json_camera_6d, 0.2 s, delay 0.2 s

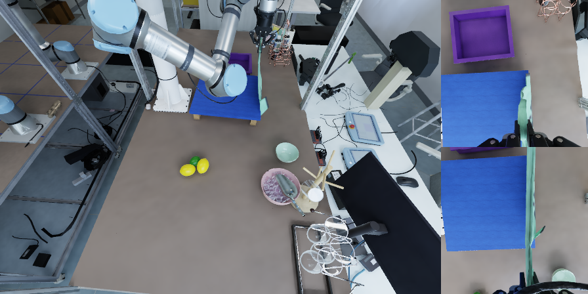R 205 -508 986, -3 67 74, 99 14 -9, 13. L 251 -731 1120, -1 56 83, 99 14 -9, 12. Camera 1000, 1 -57 -82
{"right": {"position": [0.205, -0.508, 0.986], "rotation": [0.164, -0.732, 0.662, 0.986, 0.142, -0.087], "gripper": 0.013}, "left": {"position": [0.251, -0.731, 1.120], "rotation": [0.167, -0.817, 0.552, 0.986, 0.141, -0.089], "gripper": 0.012}}

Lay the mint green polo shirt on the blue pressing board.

{"right": {"position": [0.176, -0.501, 1.004], "rotation": [0.165, -0.730, 0.664, 0.986, 0.145, -0.086], "gripper": 0.001}, "left": {"position": [0.222, -0.724, 1.138], "rotation": [0.167, -0.816, 0.553, 0.986, 0.143, -0.088], "gripper": 0.000}}
